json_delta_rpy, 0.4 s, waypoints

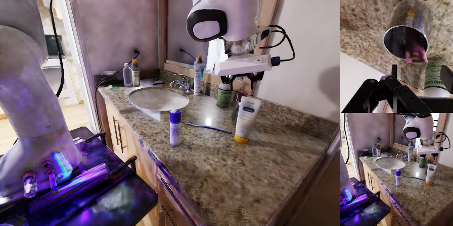R 576 -333 161, 53 -4 -85, -30 93 -23, 65. Camera -20 -506 325, 66 60 -45, 68 -73 2

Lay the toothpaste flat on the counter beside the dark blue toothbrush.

{"arm": {"position": {"x": 13.8, "y": -3.6, "z": -27.7}, "rotation": {"roll": -0.2, "pitch": 0.5, "yaw": -0.2}}}
